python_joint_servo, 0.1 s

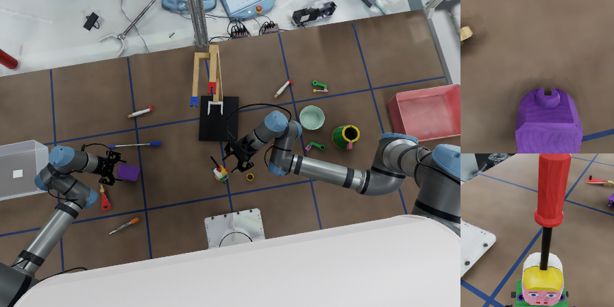R joints 32 -60 90 -35 140 -22, 322 -25 162, -31 65 -70, 90 44 0, 60. L joints -51 -90 -92 -141 -143 227, 394 455 77, -14 -37 -92, 94 -35 0, 81. Camera 155 -8 1347, 18 -3 -98, -18 -98 -1
right.servo_j([0.561, -1.043, 1.566, -0.608, 2.440, -0.382])
right.gripper.move(0.060)
left.servo_j([-0.891, -1.568, -1.597, -2.468, -2.490, 3.963])
left.gripper.move(0.081)

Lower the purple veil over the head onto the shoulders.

left.servo_j([-0.873, -1.579, -1.572, -2.486, -2.475, 3.944])
